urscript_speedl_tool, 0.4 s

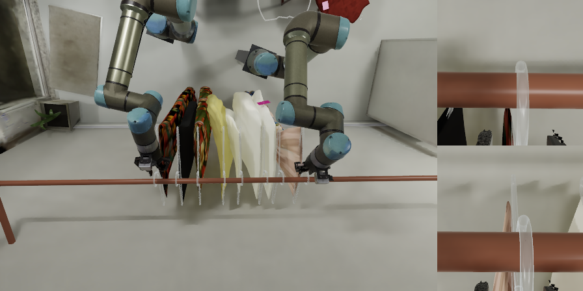R 381 958 -489, 0 74 -67, -100 0 0, 38. L -233 957 -487, 0 47 -88, -100 0 0, 38. Camera 2011, 2 93 -36, 100 -2 0

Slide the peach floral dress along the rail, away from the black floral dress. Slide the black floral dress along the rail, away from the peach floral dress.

speedl(in_tool([-0.001, -0.001, 0.011, 0.00, 0.01, 0.00]), a=5) # right
rq_move(190) # right
speedl(in_tool([-0.001, 0.000, 0.012, 0.00, 0.01, 0.00]), a=5) # left
rq_move(191) # left
